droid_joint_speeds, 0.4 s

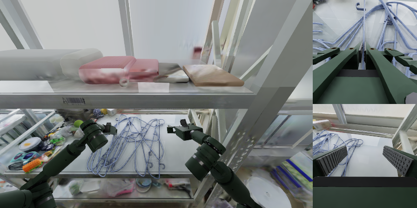R joints 127 -107 39 104 -19 -97 -143, 583 -123 146, 81 17 -56, 20 -98 0, 85. L joints -116 -83 139 -111 4 101 -52, 633 300 22, 59 4 -81, 7 -100 0, 4. Torso joints 246. Base. Camera 107 0 622, 83 0 -55, 0 -100 0

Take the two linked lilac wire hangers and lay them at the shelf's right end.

[0.00, 0.00, 0.00, 0.00, 0.00, 0.00, 0.00, 0.00, -0.01, -0.01, 0.00, 0.00, 0.00, 0.02, 0.00, 0.81, 0.000, 0.000, 0.000, 0.000]
